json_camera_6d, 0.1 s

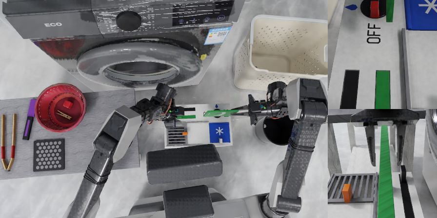R 280 14 1004, -86 11 50, -2 -98 18, 5. L 59 28 1060, 50 14 86, 3 98 -17, 35. Camera 1400, 0 -17 -99
{"right": {"position": [0.280, 0.014, 1.004], "rotation": [-0.510, -0.150, -0.847, -0.019, -0.983, 0.185], "gripper": 0.005}, "left": {"position": [0.059, 0.028, 1.060], "rotation": [0.868, -0.112, -0.484, 0.030, 0.984, -0.173], "gripper": 0.035}}

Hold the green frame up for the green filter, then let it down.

{"right": {"position": [0.276, 0.014, 1.009], "rotation": [-0.502, -0.127, -0.856, -0.022, -0.987, 0.159], "gripper": 0.000}, "left": {"position": [0.062, 0.027, 1.058], "rotation": [0.865, -0.111, -0.489, 0.030, 0.985, -0.170], "gripper": 0.034}}
